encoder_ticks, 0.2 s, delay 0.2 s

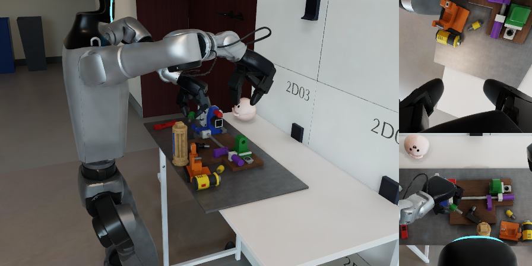R joints -99 -69 91 -14 7 49 36, 331 -163 222, -23 -7 -97, 94 26 -24, 47, tips -17 56 129, -18 112 126, -50 44 59. L joints -85 63 -112 -18 -22 16 21, 282 80 107, -21 -24 -95, 73 -68 2, 19, tips 8 70 122, 10 97 128, 46 41 54. Camera -90 -920 514, 34 85 -40, 93 -37 1
922,1260,3083,1888,2125,2602,2458,47,-17,56,129,-18,112,126,-50,44,59,1079,2760,771,1849,1799,2227,2282,19,8,70,122,10,97,128,46,41,54

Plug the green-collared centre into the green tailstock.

922,1260,3083,1888,2125,2602,2458,54,-17,56,129,-18,111,126,-50,44,58,1079,2734,796,1852,1756,2275,2291,0,8,70,122,10,97,128,46,41,54
